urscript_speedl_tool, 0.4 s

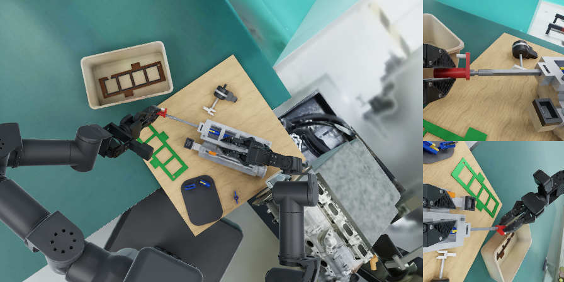R 39 1371 57, -81 52 25, 27 -4 96, 18. L -200 1436 171, 55 67 51, -24 71 -67, 16. Camera 1532, 0 100 5, 100 0 0

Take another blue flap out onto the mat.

speedl(in_tool([-0.017, 0.034, -0.009, -0.05, 0.03, 0.10]), a=5) # right
rq_move(210) # right
speedl(in_tool([0.000, 0.000, 0.000, 0.00, 0.00, 0.00]), a=5) # left
rq_move(255) # left
